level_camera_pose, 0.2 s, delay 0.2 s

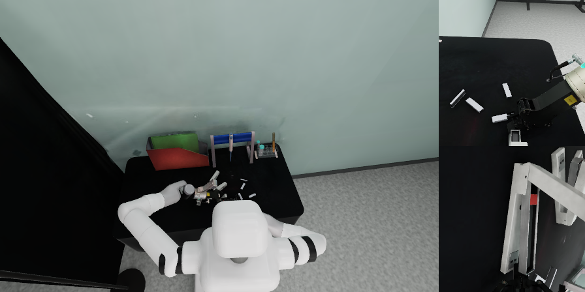R 89 1226 516, -23 68 70, -21 -74 64, 0. L 5 1155 501, 84 53 12, 14 1 -99, 20. Camera 1247, -2 79 62, 100 2 0
R522807379477568570479426564000 L501789375584553512514501401020

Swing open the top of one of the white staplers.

L497789374593535513514500401000
